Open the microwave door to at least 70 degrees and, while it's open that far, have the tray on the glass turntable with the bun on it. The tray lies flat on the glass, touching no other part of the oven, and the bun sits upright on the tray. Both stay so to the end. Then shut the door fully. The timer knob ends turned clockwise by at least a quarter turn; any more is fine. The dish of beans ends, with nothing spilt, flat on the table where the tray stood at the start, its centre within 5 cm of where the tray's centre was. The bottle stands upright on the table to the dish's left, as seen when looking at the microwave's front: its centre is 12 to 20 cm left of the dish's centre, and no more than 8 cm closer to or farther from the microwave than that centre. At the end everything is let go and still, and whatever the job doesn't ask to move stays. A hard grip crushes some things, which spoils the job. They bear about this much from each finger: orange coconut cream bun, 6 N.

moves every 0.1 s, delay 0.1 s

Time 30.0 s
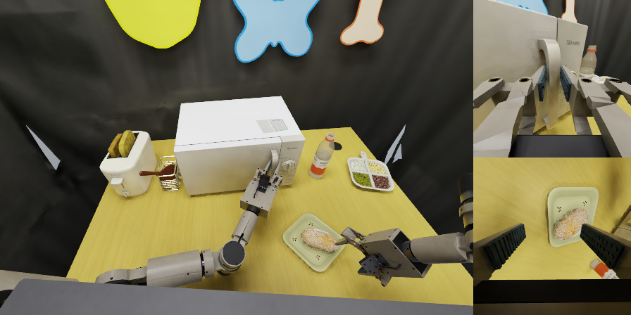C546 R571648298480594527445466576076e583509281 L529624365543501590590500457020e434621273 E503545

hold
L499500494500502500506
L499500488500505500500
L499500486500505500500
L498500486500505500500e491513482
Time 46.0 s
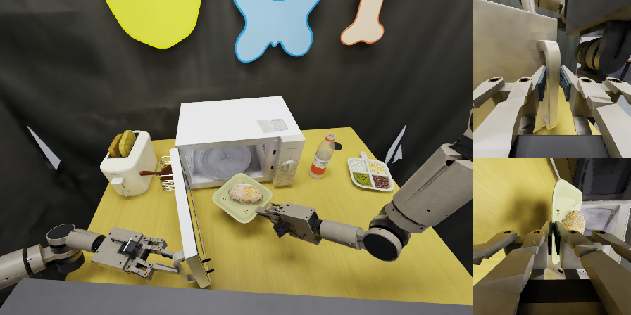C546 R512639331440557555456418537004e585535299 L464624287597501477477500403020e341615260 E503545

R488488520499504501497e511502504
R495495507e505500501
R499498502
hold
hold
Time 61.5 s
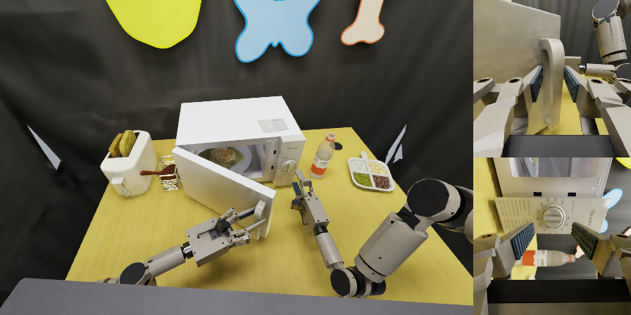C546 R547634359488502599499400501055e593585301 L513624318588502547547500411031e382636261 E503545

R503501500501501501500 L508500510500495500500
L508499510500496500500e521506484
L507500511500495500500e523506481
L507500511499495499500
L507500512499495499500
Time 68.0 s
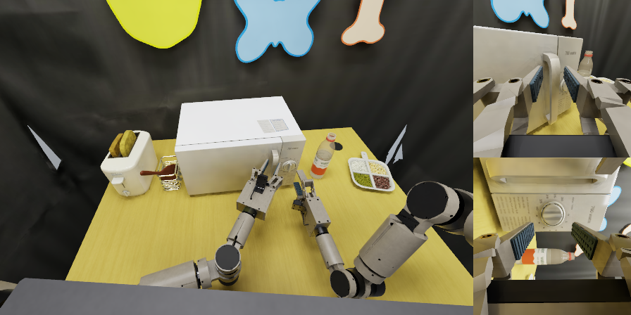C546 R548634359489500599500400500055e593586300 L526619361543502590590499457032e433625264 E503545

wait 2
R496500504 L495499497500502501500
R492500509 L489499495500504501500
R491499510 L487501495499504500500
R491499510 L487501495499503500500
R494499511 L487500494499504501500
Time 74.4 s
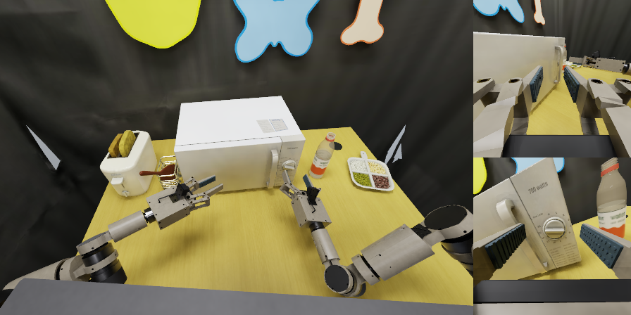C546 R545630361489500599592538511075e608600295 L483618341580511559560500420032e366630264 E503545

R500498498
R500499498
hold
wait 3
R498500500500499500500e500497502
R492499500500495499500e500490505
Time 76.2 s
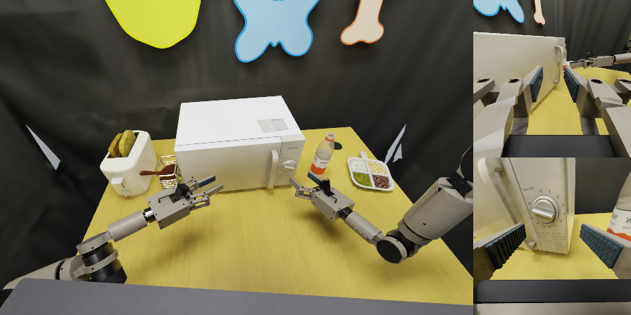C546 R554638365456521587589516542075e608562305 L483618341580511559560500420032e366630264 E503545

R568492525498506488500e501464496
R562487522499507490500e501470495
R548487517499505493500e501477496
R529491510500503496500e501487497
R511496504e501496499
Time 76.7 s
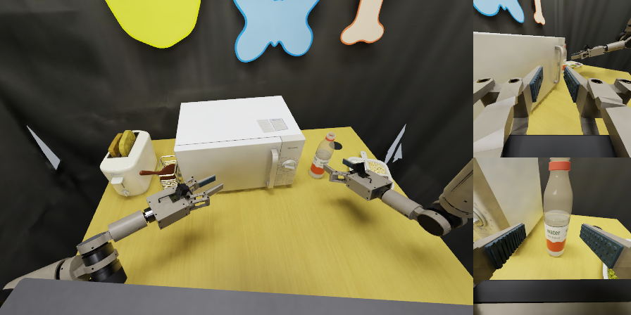C546 R584634376468531590594501533075e608546303 L483618341580511559560500420032e366630264 E503545

hold
hold
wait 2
R497502505
R495504510
R494504512
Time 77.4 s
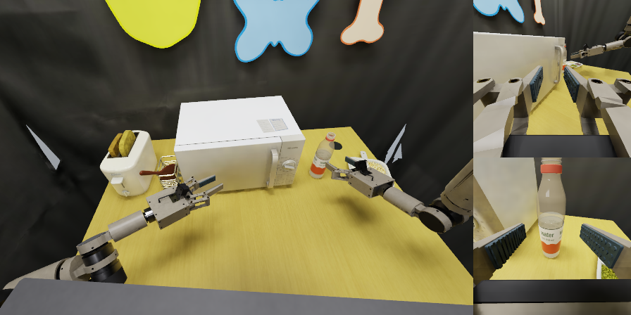C546 R585634378469531590595499532075e608546303 L483618341580511559560500420032e366630264 E503545

R494504512
R494504512
R496503507
R497503507
R496504510
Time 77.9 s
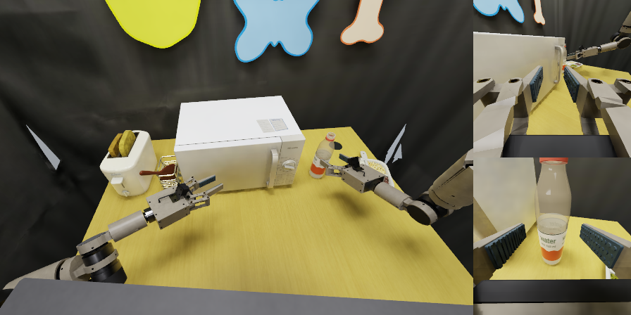C546 R583636383469531590595500532075e606548303 L483618341580511559560500420032e366630264 E503545

R495504512
R495504512
R495505512
R495505512
R495504512
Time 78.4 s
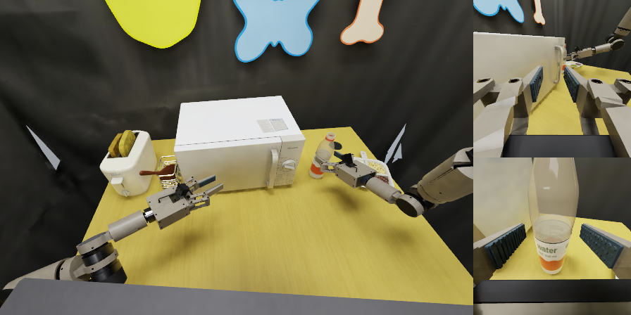C546 R581639390469531590595499532075e605551304 L483618341580511559560500420032e366630264 E503545

R496503510
R498502504500500501460
R499501501500500501460
R500500500500500500460
R500500500500500500460
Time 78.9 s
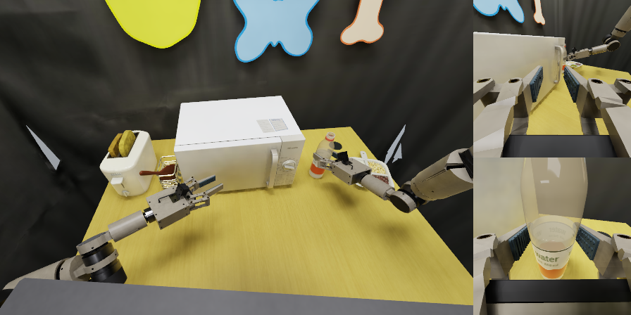C546 R579640393469531590595500532057e604553304 L483618341580511559560500420032e366630264 E503545

R500500500500500500460
R500500500500500500460
R500494500
R500488500
R500487501
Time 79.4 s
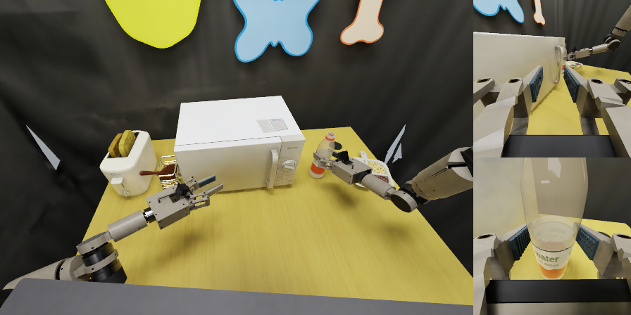C546 R579637393469531590595500532057e604551304 L483618341580511559560500420032e366630264 E503545

R500487500
R500486500
R500488501
R499487501
R499486500
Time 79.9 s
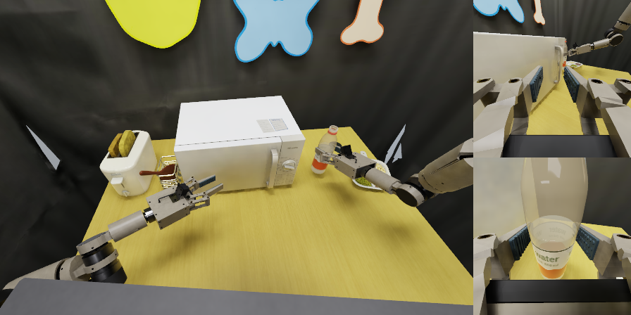C546 R579631393469531590595500532057e604545303 L483618341580511559560500420032e366630264 E503545

R500487500
R500493501
R500498501
hold
hold
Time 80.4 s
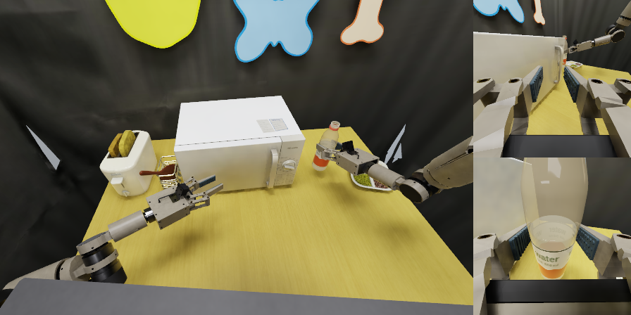C546 R579628393469531590595500532057e604542302 L483618341580511559560500420032e366630264 E503545

R492503489499496499490e500499500
R472510460499487497490e501498499
R453511428500478496490e502498500
R444504410499475499490e503497499
R450494415500477503490e503497499
R468490444500485504490e502500500
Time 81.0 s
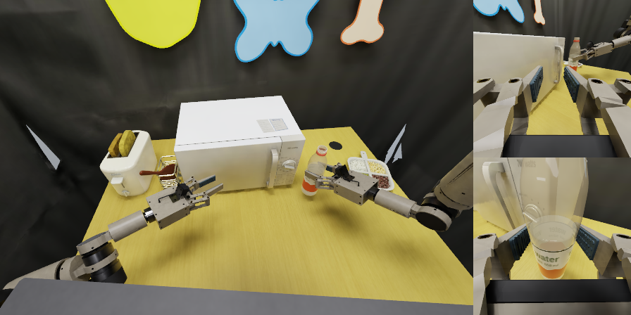C546 R558630361442532575579498562056e605540302 L483618341580511559560500420032e366630264 E503545

R489497479499495502490e501499500
R499499497
hold
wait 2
R473504480500494499490e488504501
R418510432500479498490e464512502
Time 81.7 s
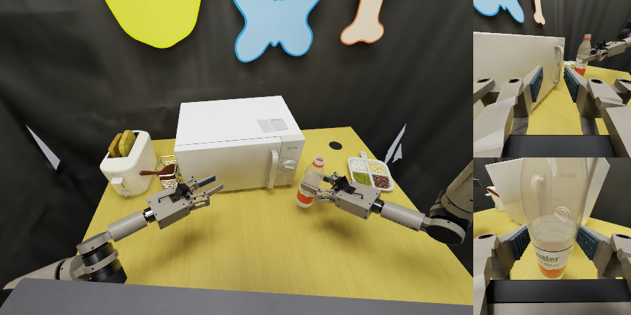C546 R548629348433531567571500571056e602541302 L483618341580511559560500420032e366630264 E503545

R386509392500469500490e447518500
R412501405500475502490e457515498
R464499457499490501490e481506498
R493500492
hold
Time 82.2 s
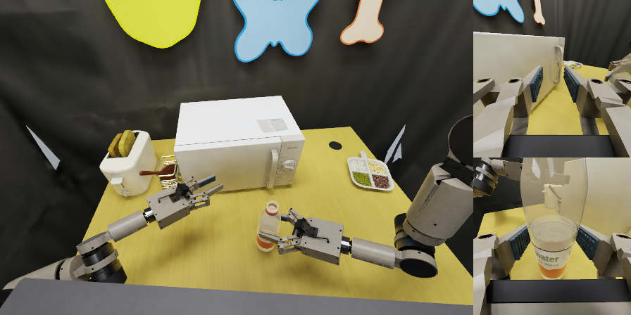C546 R514631314415531542545500590056e588547302 L483618341580511559560500420032e366630264 E503545

hold
hold
R500506500
R500512500
R500514499
R500514499
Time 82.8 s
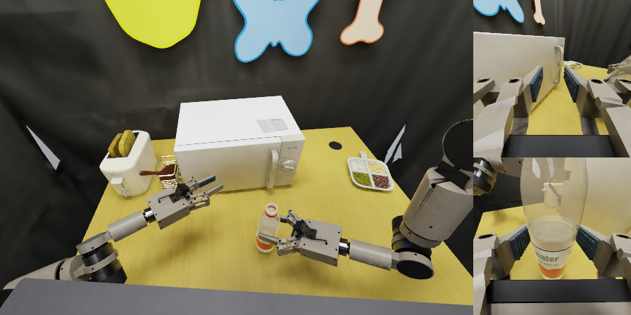C546 R514635314415531542545500589056e587550302 L483618341580511559560500420032e366630264 E503545

R500510500
R500506500
R500505500
R500505499
R500505499
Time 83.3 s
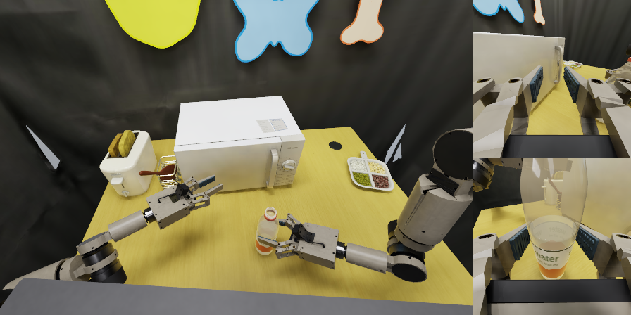C546 R514638314415531542545500590056e587554303 L483618341580511559560500420032e366630264 E503545

R500503500500500500520
R500501500500500500520
R500500500500500500518
R500500500500500500507
hold
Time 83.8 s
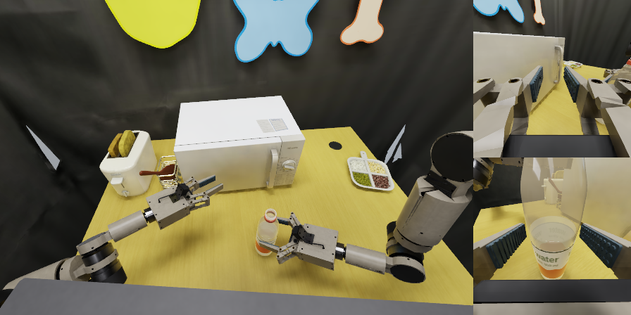C546 R514639314415531542545500590075e587555303 L483618341580511559560500420032e366630264 E503545

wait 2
R506499497
R511497495
R512497495
R512497495
R512497495
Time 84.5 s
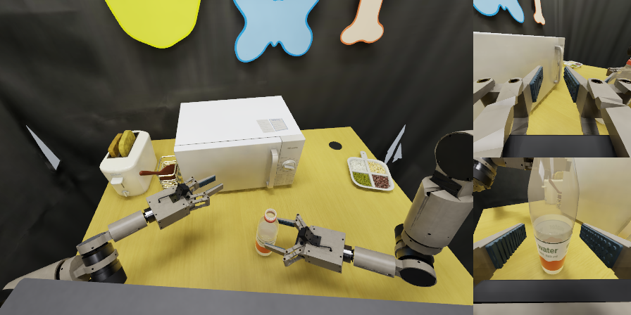C546 R518638312415531542545501590075e589555303 L483618341580511559560500420032e366630264 E503545

R512497495
R511497495
R509497496
R507498497
R508495497501500500460
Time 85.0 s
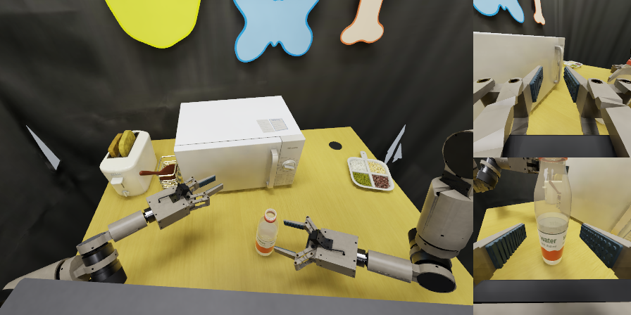C546 R524636310415531542545501590075e593554304 L483618341580511559560500420032e366630264 E503545

R509491496501500500460
R508490496500500500460
R508490497500500500470
R509489497500500499485
R508490497500500499493
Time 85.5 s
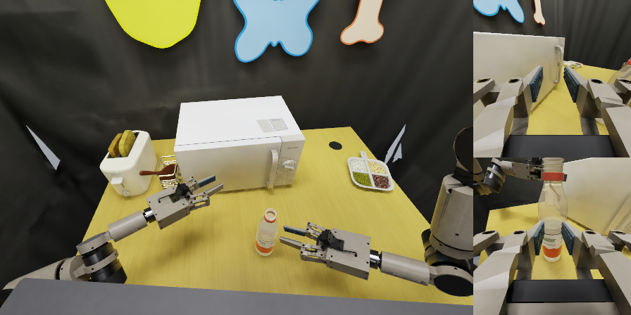C546 R528631307415531542544500590021e595551303 L483618341580511559560500420032e366630264 E503545

R504495499
hold
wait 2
R503504503501500498500e501500500
R512515514505501492500e502498500
R525529529509503483500e503495499
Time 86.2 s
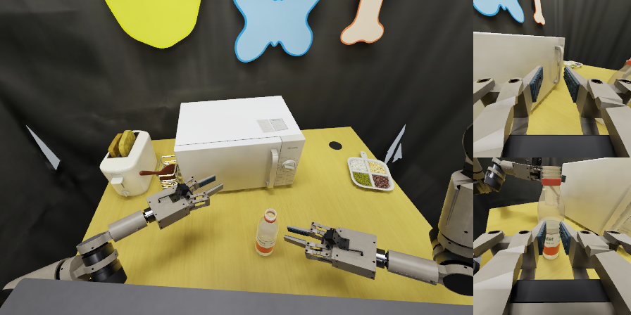C546 R531632308416533543545497589020e596548303 L483618341580511559560500420032e366630264 E503545

R539538541512504476500e505491499
R554540552513506471500e506489498
R569539559513507467500e507487498
R581533562512508465500e508486497
R590523561509510465500e508485497
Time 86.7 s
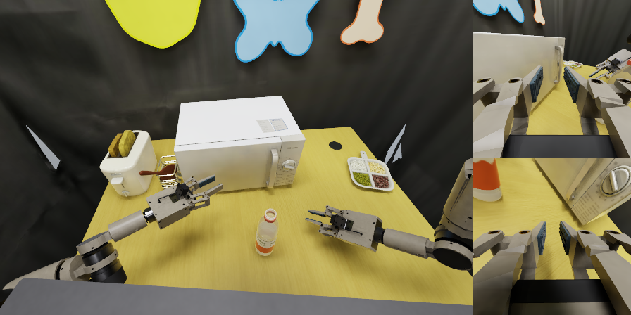C546 R560653334447559561540454580020e599543302 L483618341580511559560500420032e366630264 E503545

R594513554506510467500e508484496
R593503546503510469500e507486496
R586497536501511473500e507486496
R574492526500510479500e507489496
R560491516498508484500e505491497
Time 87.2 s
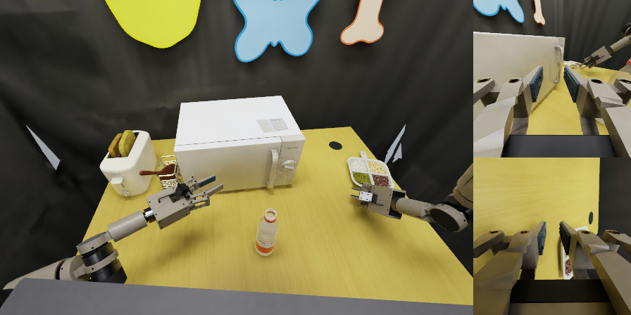C546 R612657360503572570518431570020e603536300 L483618341580511559560500420032e366630264 E503545

R544492510498507489500e504493497
R524494506499504494500e503496498
R508498502e501499499
hold
hold
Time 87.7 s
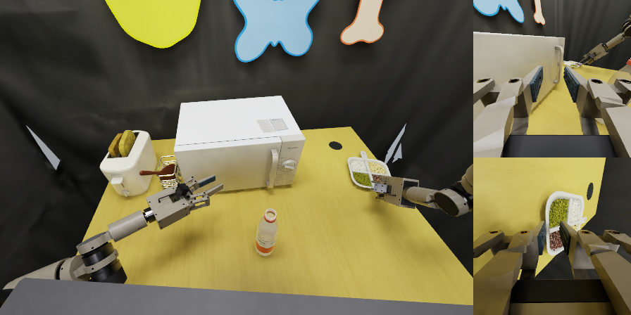C546 R624654363515572568515431570020e605534300 L483618341580511559560500420032e366630264 E503545

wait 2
R501505502
R501511504
R501514504500499500500
R501513504
R501511506
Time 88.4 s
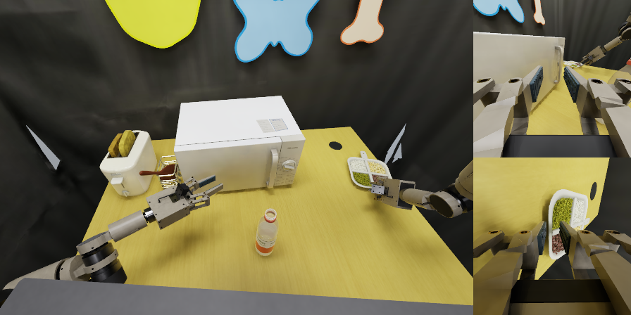C546 R625659364515572568514430570020e605538301 L483618341580511559560500420032e366630264 E503545

R501509507
R501508507
R501508507
R501506504
R501502501500500501480
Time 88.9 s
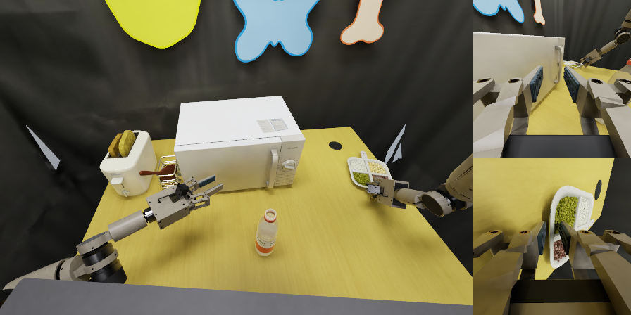C546 R626663368515572568514431570020e606542302 L483618341580511559560500420032e366630264 E503545

R500500500500500501480
R500500500500500500489
R500500501500500500494
R500500501500500500494
R500500500500500500494
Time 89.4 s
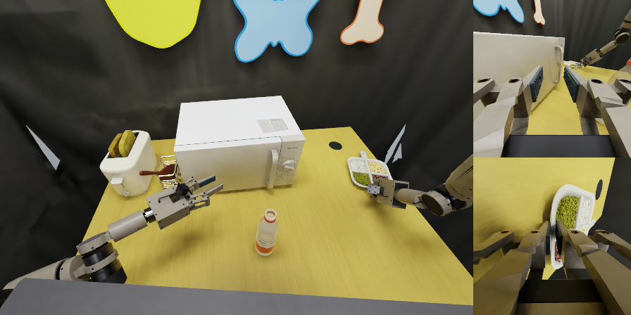C546 R626664368514572568515431571008e607542302 L483618341580511559560500420032e366630264 E503545

R500494500
R500488500
R500485501
R500485501
R500485501
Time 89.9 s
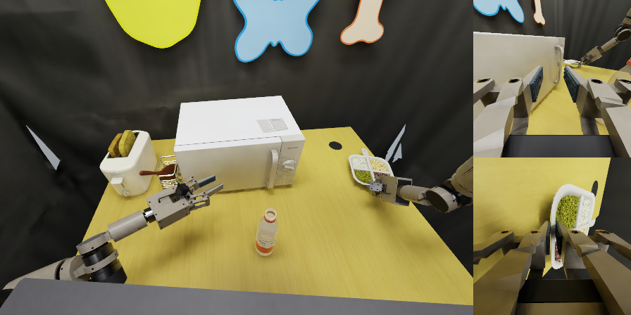C546 R626659368514572568515431571008e607538301 L483618341580511559560500420032e366630264 E503545

R500486500
R500492501
R500497501
hold
hold
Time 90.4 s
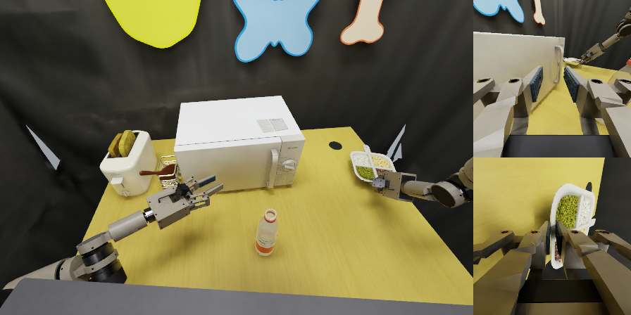C546 R626655368514572568515431571008e608534299 L483618341580511559560500420032e366630264 E503545

hold
R499500496500498499494e501499500
R497498485499491497494e504495498
R491496470498483495494e510490495
R482494457498478496494e514487493
R472491448498476499494e516485492
R464486445499476501494e516485490
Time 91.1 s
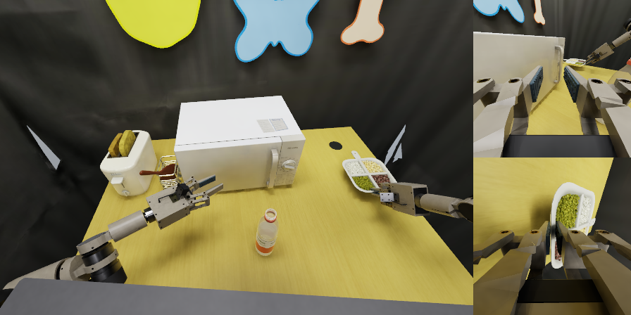C546 R618652353498573568490432573008e612530297 L483618341580511559560500420032e366630264 E503545

R461482449500479504493e514486490
R465481459501485505493e511489492
R478487475501491504493e507493495
R492495491500497502493e503497498
R499499498
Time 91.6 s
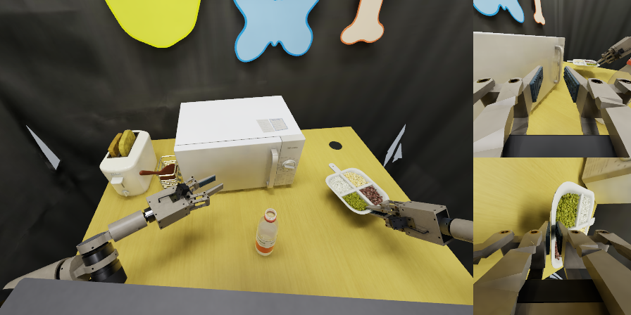C546 R602645332474572564473431567008e618525294 L483618341580511559560500420032e366630264 E503545

hold
hold
hold
R492505494500494499493e498504503
R471516475499480497493e494517509
R450526451499465497493e490529515
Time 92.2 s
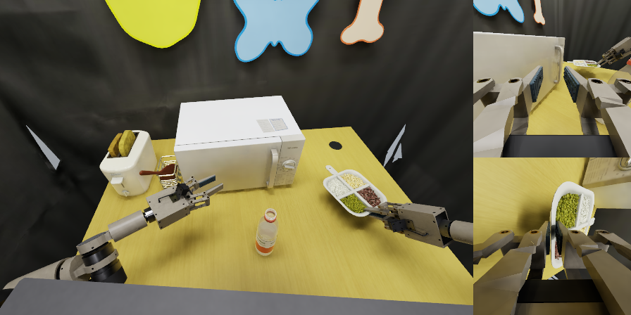C546 R598647329469573562467431564008e617527295 L483618341580511559560500420032e366630264 E503545

R442526435499459500493e489537516
R450520434499464502493e489535513
R469511455500477503494e492524508
R488504482500492502494e497510503
R498501496
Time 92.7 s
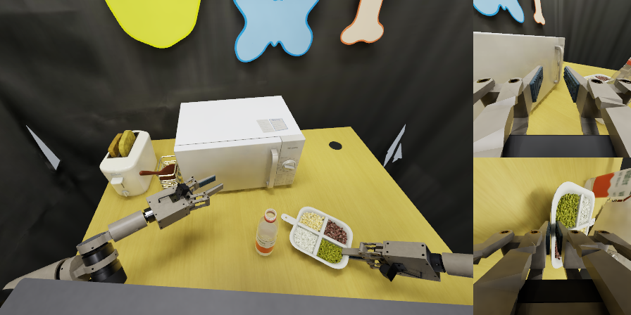C546 R575656303440572536438430537008e613541301 L483618341580511559560500420032e366630264 E503545

hold
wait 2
R500506500
R500512500
R500514500
R500511500
